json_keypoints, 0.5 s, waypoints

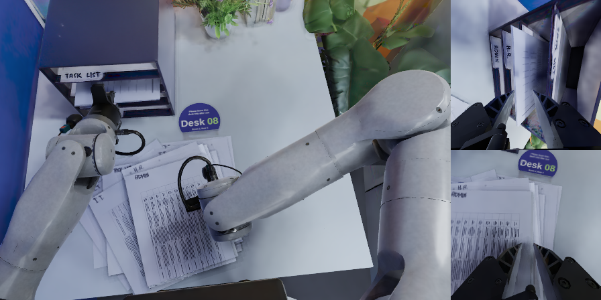R 279 -3 75, 33 7 -94, 21 -98 0, 19. L 512 208 167, 79 -3 -61, 61 -2 79, 33. Camera 95 -14 853, 35 -4 -93, -10 -99 0
{"right": {"points": [238.7, -11.8, 187.9, 274.6, 15.9, 75.1, 282.7, -22.2, 75.1]}, "left": {"points": [417.5, 210.9, 241.0, 528.4, 207.4, 188.3, 496.0, 208.2, 146.6]}}

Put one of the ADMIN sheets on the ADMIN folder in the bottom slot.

{"right": {"points": [238.8, -12.3, 172.2, 274.0, 15.7, 59.2, 282.6, -23.4, 59.3]}, "left": {"points": [302.0, 209.1, 225.7, 418.0, 196.4, 186.8, 389.6, 196.1, 140.3]}}
